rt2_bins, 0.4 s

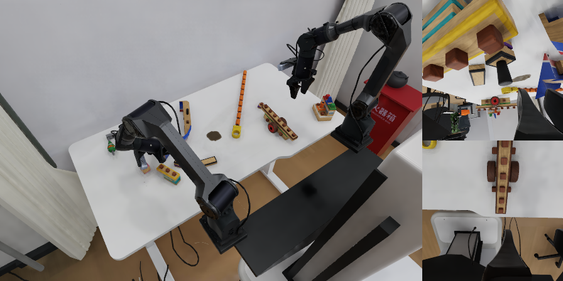R 227 -259 233, -13 5 -99, -2 -100 -4, 50. L 381 266 93, -4 -72 -69, 97 -19 14, 24. Camera -257 508 932, 53 -37 -77, -57 -82 0

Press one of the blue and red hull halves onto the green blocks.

0 123 125 139 129 123 127 150 165 152 123 152 138 155 208
